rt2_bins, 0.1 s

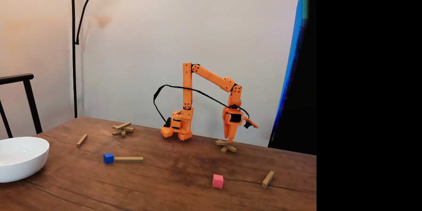R 9 171 43, 2 -1 -100, -95 -31 -2, 23. Camera 635 88 275, -94 -23 -24, -26 96 8

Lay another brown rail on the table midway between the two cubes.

0 127 127 125 128 128 129 203
